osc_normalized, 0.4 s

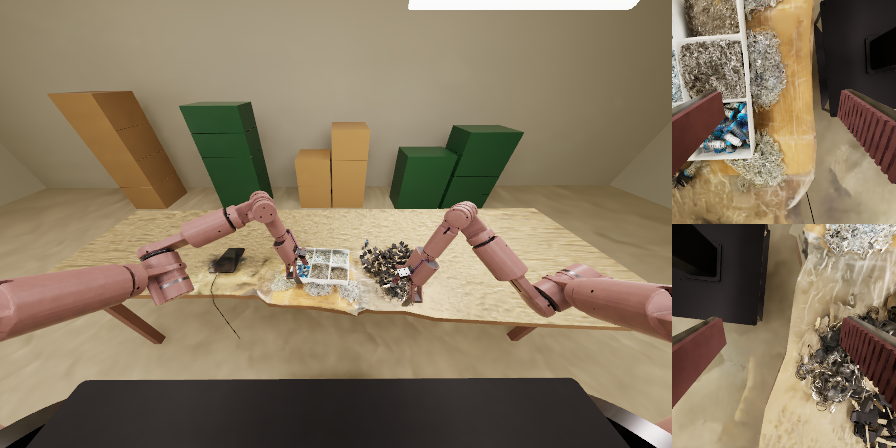R 423 -223 138, -4 26 -96, 99 12 -1, 81. L 507 121 143, -3 -27 -96, -99 13 -1, 81. Base. Camera 56 -5 734, 79 0 -61, 0 -100 0

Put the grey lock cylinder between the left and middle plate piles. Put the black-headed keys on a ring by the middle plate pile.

[0.000, 0.000, 0.000, 0.000, 0.000, 0.000, -0.99, 0.000, 0.000, 0.000, 0.000, 0.000, 0.000, -0.98, 0.124, 0.007, 0.000]
